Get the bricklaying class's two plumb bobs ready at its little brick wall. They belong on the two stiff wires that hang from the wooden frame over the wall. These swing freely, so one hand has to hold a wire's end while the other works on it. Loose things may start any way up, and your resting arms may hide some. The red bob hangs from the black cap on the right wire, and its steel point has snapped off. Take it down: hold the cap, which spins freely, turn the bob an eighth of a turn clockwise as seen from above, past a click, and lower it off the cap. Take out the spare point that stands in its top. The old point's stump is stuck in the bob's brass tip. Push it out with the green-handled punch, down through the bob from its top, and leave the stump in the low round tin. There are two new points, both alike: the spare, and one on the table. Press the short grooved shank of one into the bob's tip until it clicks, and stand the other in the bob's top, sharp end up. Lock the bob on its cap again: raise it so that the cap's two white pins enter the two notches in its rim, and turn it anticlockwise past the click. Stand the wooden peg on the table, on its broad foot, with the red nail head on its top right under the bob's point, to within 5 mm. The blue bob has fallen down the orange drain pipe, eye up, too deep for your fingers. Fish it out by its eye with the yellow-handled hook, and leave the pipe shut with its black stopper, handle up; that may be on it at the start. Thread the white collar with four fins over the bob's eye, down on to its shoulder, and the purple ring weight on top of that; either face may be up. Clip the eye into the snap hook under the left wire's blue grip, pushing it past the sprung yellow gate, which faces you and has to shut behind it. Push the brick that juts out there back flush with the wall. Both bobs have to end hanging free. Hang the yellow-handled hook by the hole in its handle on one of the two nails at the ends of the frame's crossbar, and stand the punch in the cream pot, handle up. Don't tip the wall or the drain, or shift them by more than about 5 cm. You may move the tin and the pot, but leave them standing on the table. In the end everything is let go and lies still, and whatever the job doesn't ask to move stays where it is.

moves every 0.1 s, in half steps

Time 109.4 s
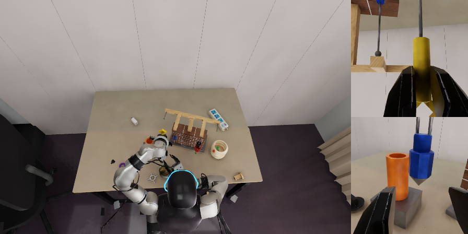C555 R488756353443500582582499557053e558752318 L482710365506565576400500509016e445690306

L513498494
L509494496
L505498497
L505500497
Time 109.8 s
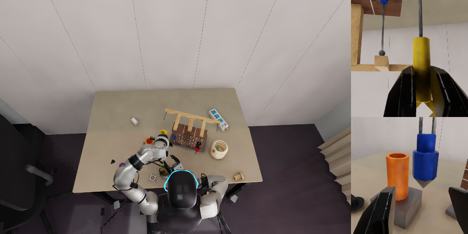C555 R488756353443500582582499557053e558752318 L483709364508565576400500510016e445691306

L505500497
L504502498
hold
hold
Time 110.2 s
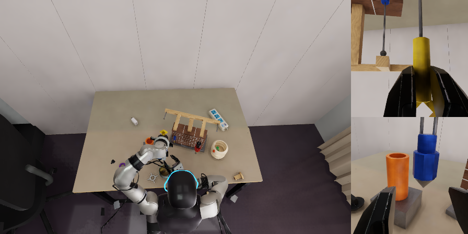C555 R488756353443500582582499557053e558752319 L483709364508564576401500510016e444691306

hold
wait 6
R487496524500492500500
R474492548500484500500
R469486568500482500500
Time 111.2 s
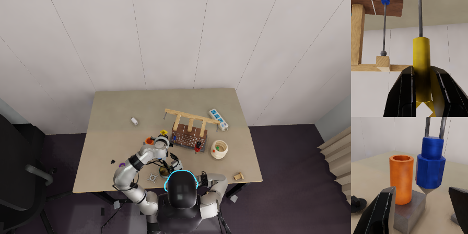C555 R485755358438500578578498562053e557750320 L483709364508564576401500510016e444691306

R469486573498480501500
R475490554499488503500
R484492536
R493494517501500502460
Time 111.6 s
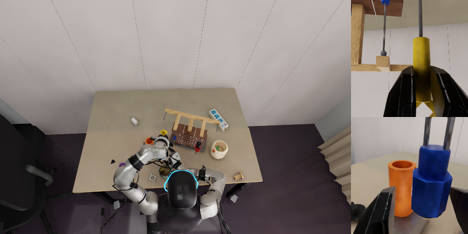C555 R481755366432501574574499568046e555748323 L483709364508564576401500510016e444691306

R499490512501502502460
R499490507501502502461
R501490506501502502470
R500490504503500501470
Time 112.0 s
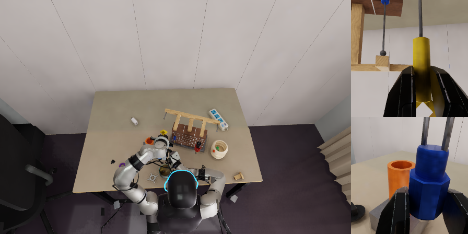C555 R480755366432501574574499568030e555748323 L483709364508564576400501510016e444691306

R500490504503500501470
R501490506 L500512500
R500494504 L500526500
R501496502 L500524496
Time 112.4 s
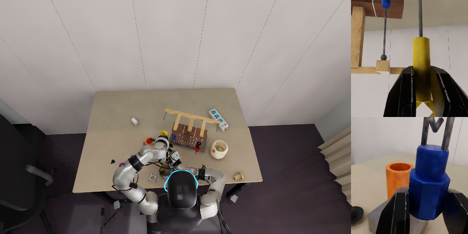C555 R480754367433501574574499567030e554747323 L483711364509565576401501510016e444692306

L499514489
L499506470
L497502453
R514516498 L500504462
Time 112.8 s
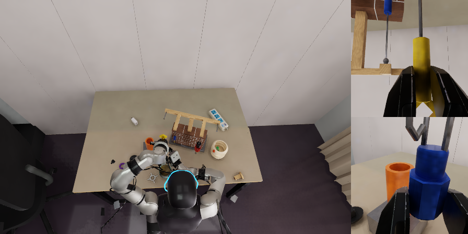C555 R481754367433500574574499567030e555748323 L483712358509564577401501510016e441693304

R528536498 L500504482
R531542492500494500490 L490506525499510503490e493516519
R523538484501486497490 L478506555501520502490e490524529
R518528482502484499490 L473502564504522500490
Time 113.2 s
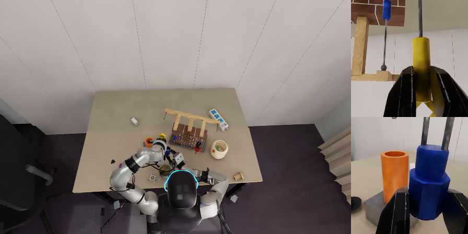C555 R486760366430500571571499570030e559749319 L481714363514565574401502517016e440695306

R511522477500480500490e523508478 L473498564505522502490
R508520471500474500490 L473506568504522503490
R508512474500476500490 L472510567502518504490
R507508477500478500490 L477506562502514504490
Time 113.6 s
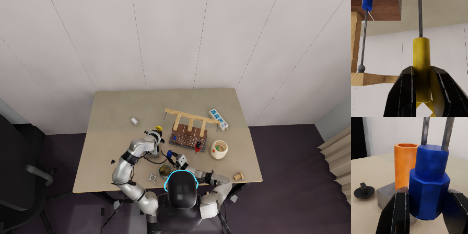C555 R488762362420499561561498580030e563749316 L476716375523565573404502529016e441698312

R505510478498478501490 L483500557502508504490
R507514481497482499490 L485498552502506504490
R507516483496486500490 L486498545
R506516486496490500490 L488498530
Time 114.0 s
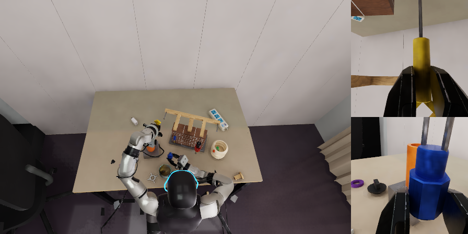C555 R488763359414499551551497586030e565748315 L474716384525565572405501532016e446698317

R505512491496494500490 L493498523
R503512496 L499498521499502503490
R503512496 L501500520
R502510499 L495502518
